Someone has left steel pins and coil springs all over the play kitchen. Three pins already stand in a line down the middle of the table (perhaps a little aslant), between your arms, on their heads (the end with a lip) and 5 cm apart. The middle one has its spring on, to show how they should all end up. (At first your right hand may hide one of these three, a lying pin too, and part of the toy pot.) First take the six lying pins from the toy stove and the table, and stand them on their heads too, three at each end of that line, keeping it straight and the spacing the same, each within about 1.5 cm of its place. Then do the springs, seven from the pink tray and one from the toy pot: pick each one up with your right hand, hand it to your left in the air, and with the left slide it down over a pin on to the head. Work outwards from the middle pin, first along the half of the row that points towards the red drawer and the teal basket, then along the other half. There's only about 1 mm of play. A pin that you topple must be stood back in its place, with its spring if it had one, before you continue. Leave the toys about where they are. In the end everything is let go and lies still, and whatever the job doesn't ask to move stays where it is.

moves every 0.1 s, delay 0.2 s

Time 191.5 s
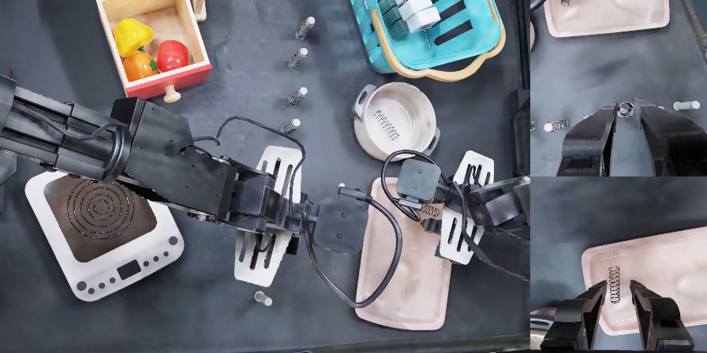C576 R602675256500600499466499406029 L544653249560578484475499403013

R505502502 L495506501
R506503502 L496504501
R505502502 L498503500
R504502502
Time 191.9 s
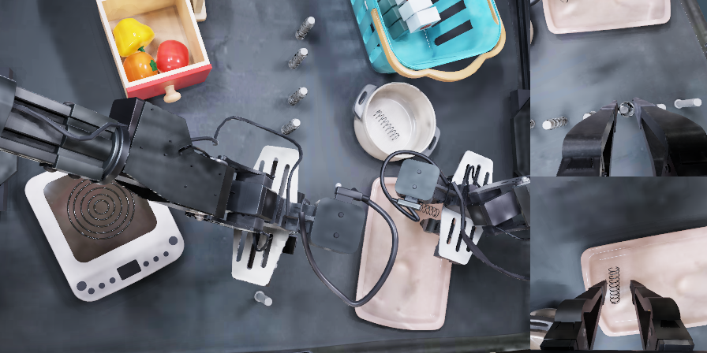C576 R602675256500600499466499406029 L543654249559579484475499403013

hold
hold
hold
hold
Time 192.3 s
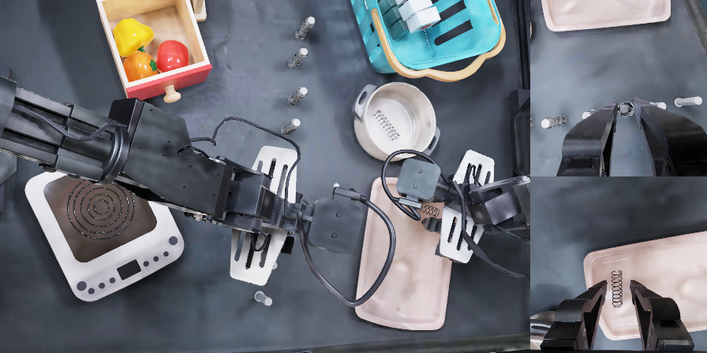C576 R603676256501600500466500406029 L543655249559579484475499403013

hold
R500499500500500500471 L500502500500500501490
R500499500500500500471 L498506501
R500499500500500500484 L499505500
R500500501500500500486 L500504501500500501490
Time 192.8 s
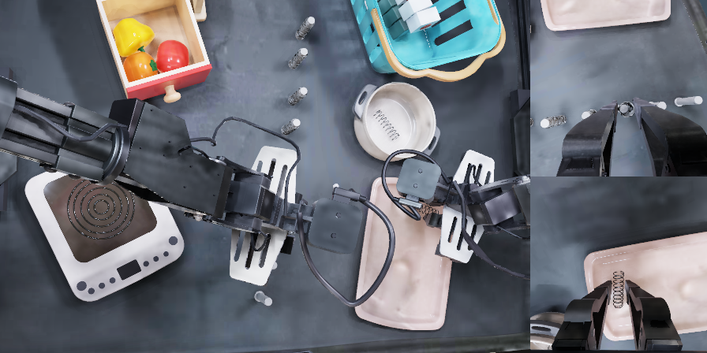C576 R603676256501600500466500406014 L543655249559580484475499403013

R499500500500500500486 L499504500
R500500499500500500486 L499503502
L500502501
hold
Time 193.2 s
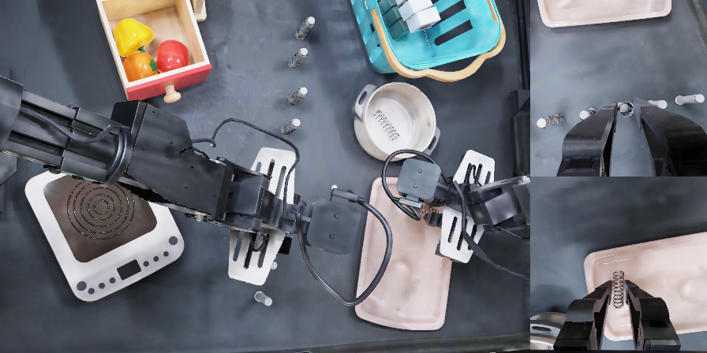C576 R603676256501600500466500406014 L542656249558580484475499403013

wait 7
L500504501
L500508501
L500513501
L499517501
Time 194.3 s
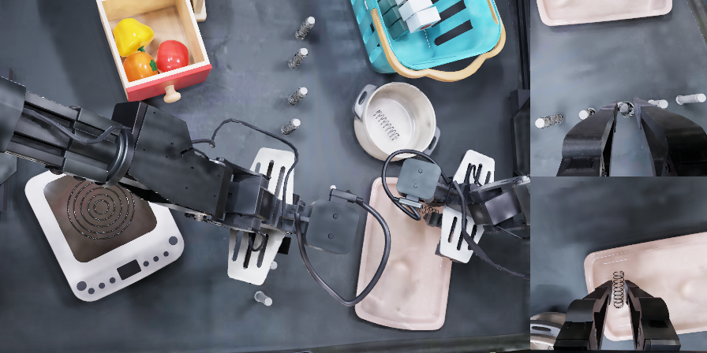C576 R603676256501600500466500406014 L542658249558580484475499403013

L499520501
L500520501
L500518501
L500515501
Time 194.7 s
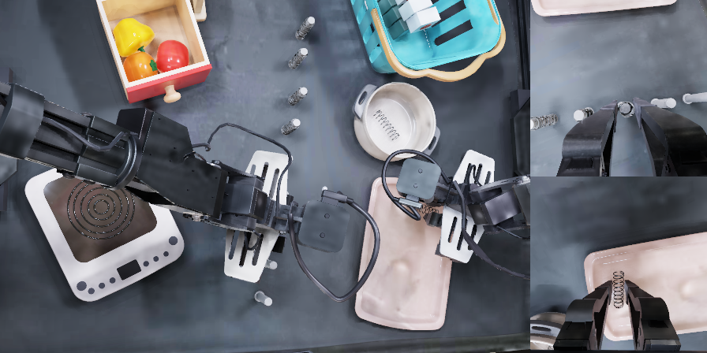C576 R603676256501600500466500406014 L542665249558580484475499403013

R500496500498498504490 L500510500
R499491500497496508490 L500506500
R499486500495493513490 L500504501500500500515
R500484501495492516490 L500501501500500500515
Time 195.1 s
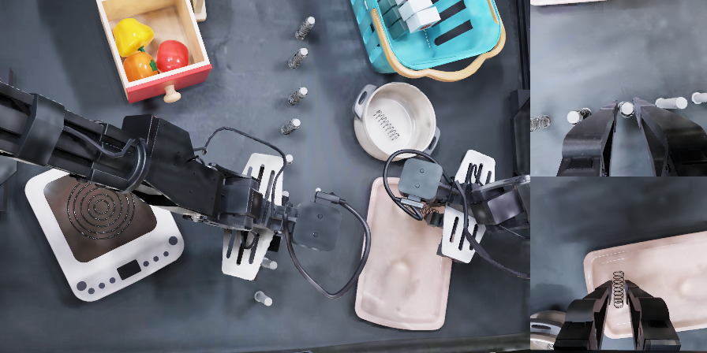C576 R603674256496600498468497405014 L542669249558580484475499403013

R495484504495492519490 L500500501500500500512
R493485505496492519490
R486489510497493520490 L500488501500500497500
R481492514499494520490 L501475501499500494500
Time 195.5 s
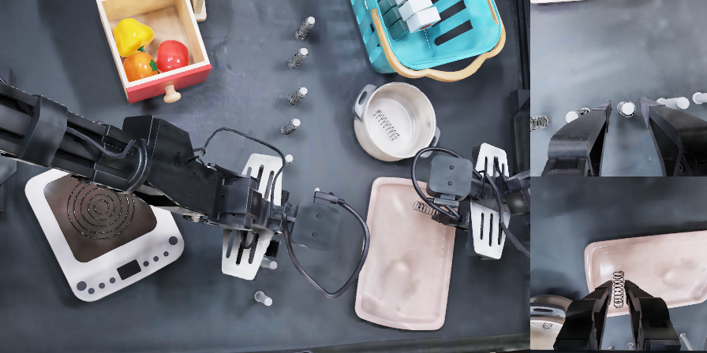C576 R601668256475596489481484403014 L542669249558580484475499403027

R477494517500495520490 L506462503498499491500
R475495517502495521490 L511457507497497489500
R474496519503495520490 L520462514497496488505
R474495518505494520490 L526469521497494488505
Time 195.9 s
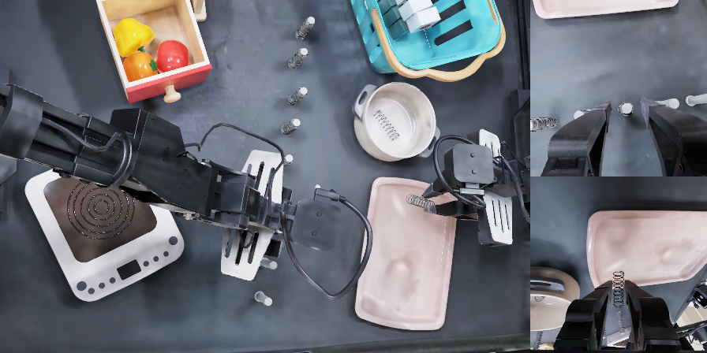C576 R593665260453587484494479402014 L543660249564575484476499403027

R474495519506495519490 L533474527498493484507
R476497518507496518490 L538473527498494479505
R484500513505497512490 L529479519499496483500
R485501513506496511490 L527485518501497484505
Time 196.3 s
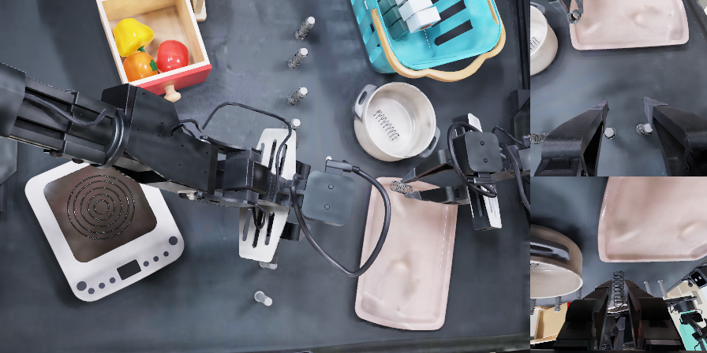C576 R583661265433573485507486401014 L552652257577563488483501401035

R483500514508495512490 L527487520502497483505
R486500513506497509490 L522489518501496486500
R486498512504500507490 L521491519502495487505
R486497510504500506490 L520493517503496488500
